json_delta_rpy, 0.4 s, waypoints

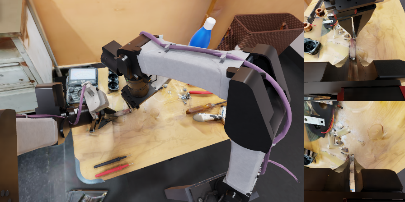R 327 -31 30, 5 -22 -97, -92 -39 4, 9. L 322 39 18, 11 -96 -27, -99 -11 0, 18. Camera 92 72 554, 40 -28 -87, -30 -94 16

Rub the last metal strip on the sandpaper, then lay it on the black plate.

{"right": {"position": {"x": 38.6, "y": -50.4, "z": 49.9}, "rotation": {"roll": 2.5, "pitch": -0.4, "yaw": 18.0}, "grip": 0.00}, "left": {"position": {"x": 0.7, "y": -0.9, "z": -2.8}, "rotation": {"roll": 0.7, "pitch": 0.4, "yaw": 0.4}, "grip": 0.09}}
